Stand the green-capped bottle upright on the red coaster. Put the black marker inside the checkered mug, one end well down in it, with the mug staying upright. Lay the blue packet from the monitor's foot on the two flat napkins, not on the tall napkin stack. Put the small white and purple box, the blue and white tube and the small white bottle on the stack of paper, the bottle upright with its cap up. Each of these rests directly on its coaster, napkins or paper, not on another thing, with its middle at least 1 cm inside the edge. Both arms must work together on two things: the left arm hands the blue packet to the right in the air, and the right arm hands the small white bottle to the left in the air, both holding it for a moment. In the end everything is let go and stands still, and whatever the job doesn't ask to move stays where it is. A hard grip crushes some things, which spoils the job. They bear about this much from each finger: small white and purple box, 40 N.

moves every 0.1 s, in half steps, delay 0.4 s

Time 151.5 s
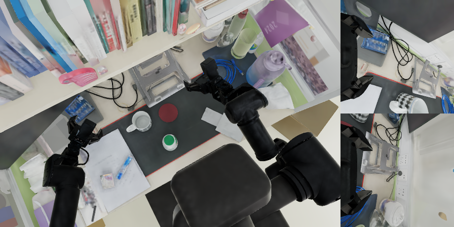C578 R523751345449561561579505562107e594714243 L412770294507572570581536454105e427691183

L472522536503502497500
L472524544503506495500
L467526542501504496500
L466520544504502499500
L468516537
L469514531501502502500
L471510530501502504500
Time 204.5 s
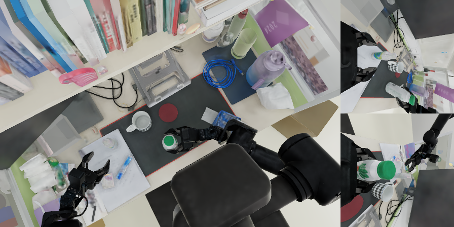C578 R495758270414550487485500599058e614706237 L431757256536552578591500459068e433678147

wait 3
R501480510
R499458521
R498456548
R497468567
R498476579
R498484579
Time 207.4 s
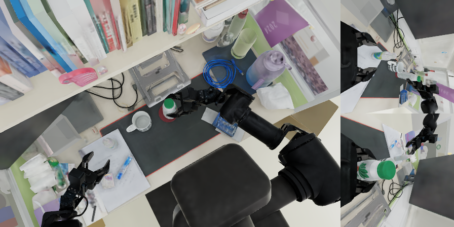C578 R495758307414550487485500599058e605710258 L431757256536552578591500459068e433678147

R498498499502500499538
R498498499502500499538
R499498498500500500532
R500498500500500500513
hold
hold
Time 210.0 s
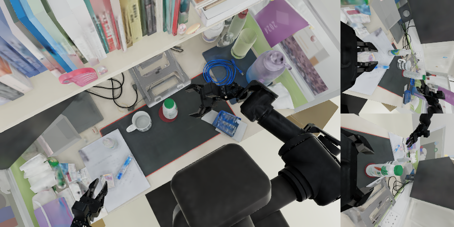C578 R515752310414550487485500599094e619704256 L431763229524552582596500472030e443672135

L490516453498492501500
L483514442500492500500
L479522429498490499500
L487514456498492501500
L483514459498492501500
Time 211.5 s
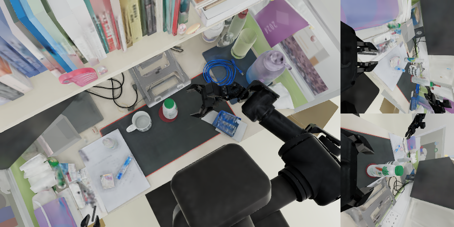C578 R516752310414550487485500599094e619704255 L421772194509553584599501490030e456676130

L495504489500498500500
L497504490
L501502496
hold
hold
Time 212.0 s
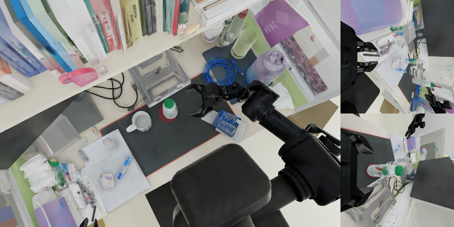C578 R516752310414550487485500599094e619704255 L419773191507553584600501491030e457678131

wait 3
L499506502
L497510505500502500500
L498512507500504500500
L498512507
L497514505500504500500
L497514505
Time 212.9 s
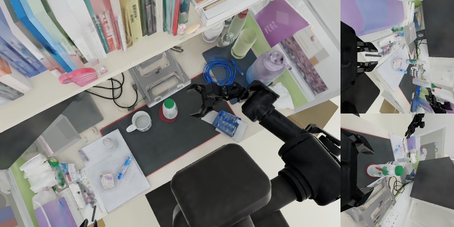C578 R516752310414550487485500599094e619704255 L419774190507553584600500492030e457679131

L496512507500504500500
L498510507
L497512505
L499514502500502500500
L501514502
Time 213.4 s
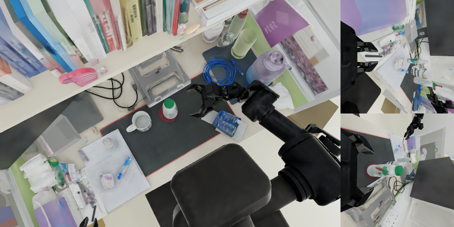C578 R516752310414550487485500599094e619704255 L419778192510553584599500489030e456683134

L499514502
L499514502
L499514502
L501508502
L500510500
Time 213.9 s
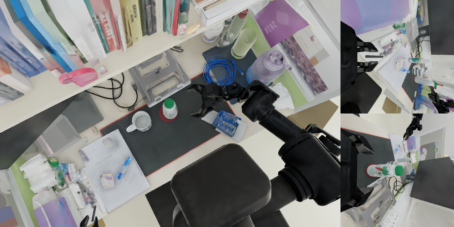C578 R516752310414550487485500599094e619704255 L418781192511553584599500487030e456687138

L500500500
L500500500500500500500
L501500498
hold
L501498498500500500492
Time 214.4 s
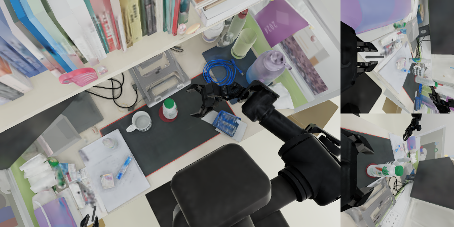C578 R516752310414550487485500599094e619704255 L418782193511552584599501487030e456690140

L501498498500500500492
L499498498500500500479
L498498499500500500482
L499500498500500500489
hold
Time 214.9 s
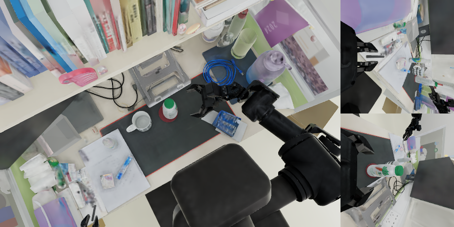C578 R516752310414550487485500599094e619704255 L418782193511552584599501486027e456689140

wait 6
L500476508
L503454518
L524434537492504502500
L545428552486504502500
L560438555485508500500
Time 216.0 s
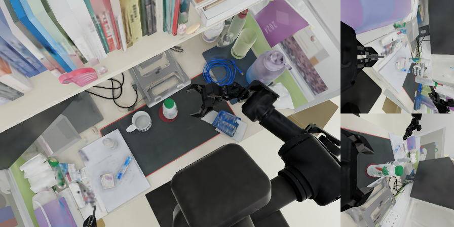C578 R516752310414550487485500599094e619704255 L418781193511552585599500487008e456687139

L562460546485508500500
L555468546485506500500
L537478530492504500500
L537476532492506500500e497474495
L541476539486504502500e495472495
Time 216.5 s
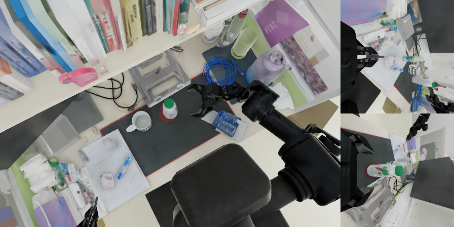C578 R516752310414550487485500599094e619704255 L424768204510560579599501487008e450666128

L545464554488504503500
L534478535494504502500
L534478535494504500500
L540478541486502502500
L548466558488506501500
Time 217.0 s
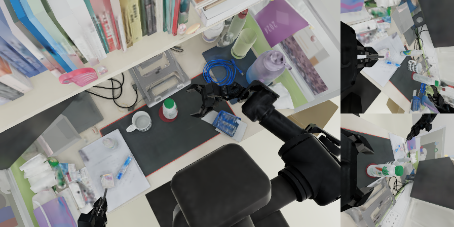C578 R516752310414550487485500599094e619704255 L434762214511569571599501484008e447657126

L533476539494504500500
L529478542494504502500
L536480551488504503500
L544470567488506503500
L530480544494504502500e474526527
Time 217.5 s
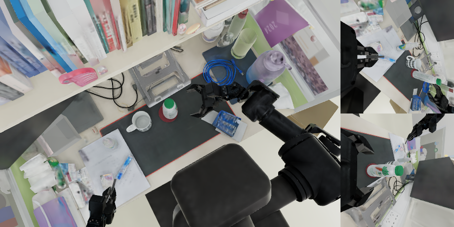C578 R516752310414550487485500599094e619704255 L443756224511576564598500482008e442654129

L527480549494506502500e468532537
L531486554488504501500
L533472578491508504500
L518480553495506503500
L513480559497506505500
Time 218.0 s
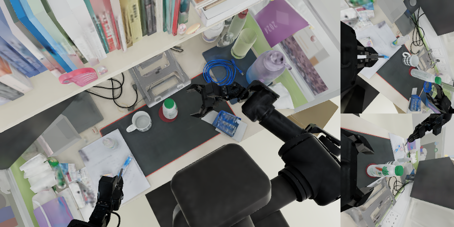C578 R516752310414550487485500599094e619704255 L450753234511583555598500481008e433658136

L522490560489504505500
L524480585491504504500
L516480568
L511484567499502502500
L514496562488504503500
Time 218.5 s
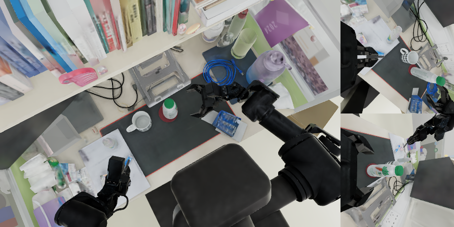C578 R516752310414550487485500599094e619704255 L457750245510589544598500478008e425671153

L522488585490504503500e512554633
L511488559e488510588
L504496555493502504500
L509500560486504504500
L516498578488504503500e487482617
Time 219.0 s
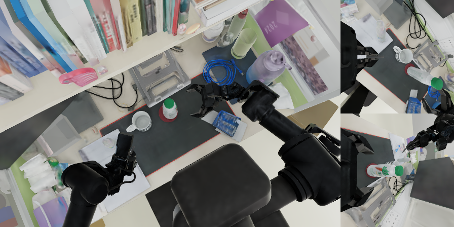C578 R516752310414550487485500599094e619704255 L462748260509593536597500476008e431693175

L505498552493502504500e477470572
L504498547493502504500
L507500550488502503500
L510498553491504504500e496466580
L507498544493502504500e490460565
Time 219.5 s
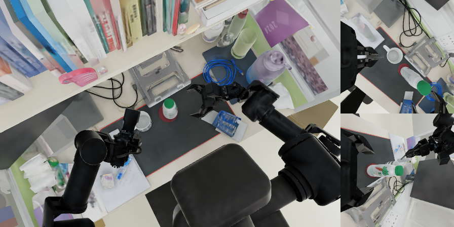C578 R516752310414550487485500599094e619704255 L465748276508596527597500474008e430694201

L502498531495502503500
L502498524495502503500
L503500520
L503500518496502501500e489466530
L502500514e482460527
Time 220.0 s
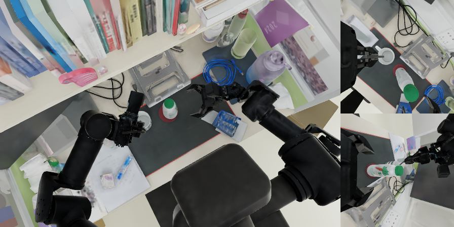C578 R516752310414550487485500599094e619704255 L467747287506598520596500473008e428687217

L491498515498502507500
L495500512
L503502512
L503502510498500501500e490470519
L501500504e488470516
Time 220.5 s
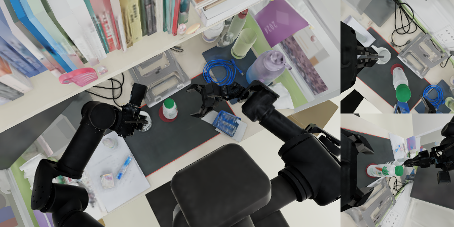C578 R516752310414550487485500599094e619704255 L468747292506598516596499472008e427681225

L490498501
L495502497
L497502497
hold
hold
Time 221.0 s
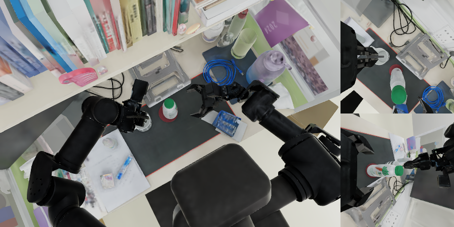C578 R516752310414550487485500599094e619704255 L469747294505599515596500472008e427677229

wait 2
L499516498
L498534499
L501552496
L503558497e504506501
L507540496e501496504
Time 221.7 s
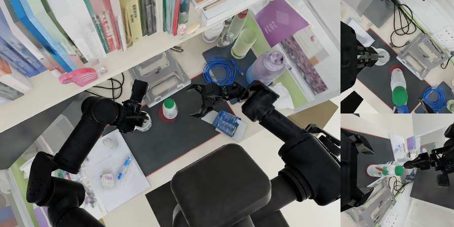C578 R516752310414550487485500599094e619704255 L468748294504599515596500472008e427677228

L499532496
L496532501
L501534498
L505528497
L505518497
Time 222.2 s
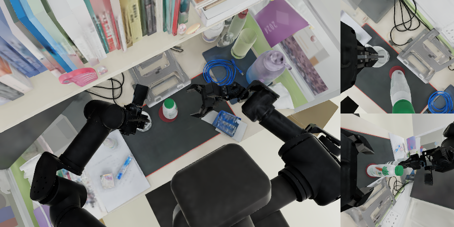C578 R516752310414550487485500599094e619704255 L468759294504599515596500472008e428679228

L504516499
L504516499
L503516497
L504514499
L504514499e502496506
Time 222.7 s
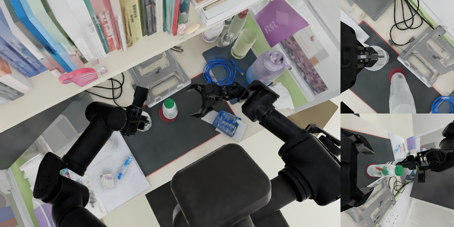C578 R516752310414550487485500599094e619704255 L467765294504599515596500472008e429681228

L504514499
L500508500
hold
hold
hold
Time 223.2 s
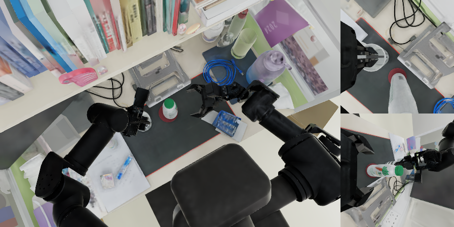C578 R516752310414550487485500599094e619704255 L468769293504599515596500472008e429681228

hold
L502498501500500500510
L500500500500500500510
L500500500500500500507
hold
hold
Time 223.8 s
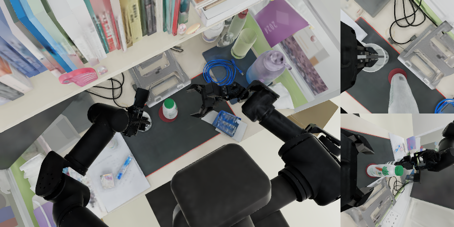C578 R516752310414550487485500599094e619704255 L468770293504599515596500472009e430681228

hold
hold
L500482500
L499462498
L497434503
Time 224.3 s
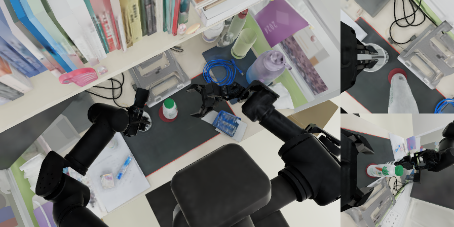C578 R516752310414550487485500599094e619704255 L468769293504599515596500472015e429681229

L497414505
L498424509
L496442507
L495472503
L495490503
hold
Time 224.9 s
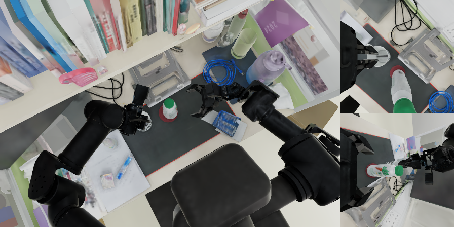C578 R516752310414550487485500599094e619704255 L469756293504599514596500472015e427677228

hold
hold
hold
hold
hold
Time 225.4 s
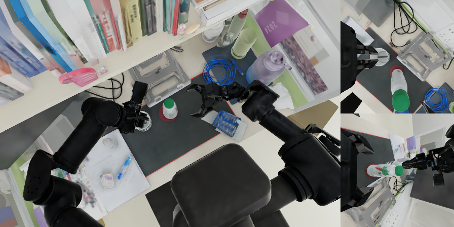C578 R516752310414550487485500599094e619704255 L468751294504599515596500472015e426675229

hold
hold
hold
hold
hold
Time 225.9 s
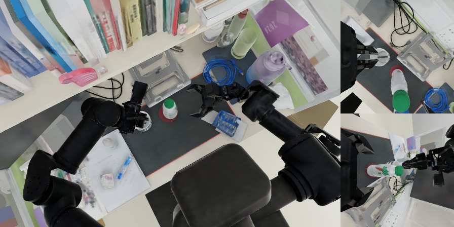C578 R516752310414550487485500599094e619704255 L468751294504599515596500472015e425675229

hold
hold
hold
hold
hold
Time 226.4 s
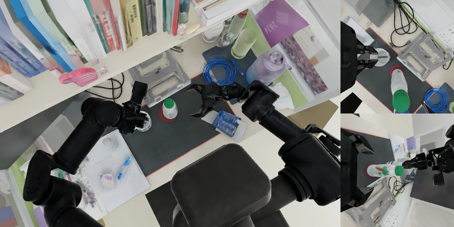C578 R516752310414550487485500599094e619704255 L468751294504599515596500472015e425675229

done
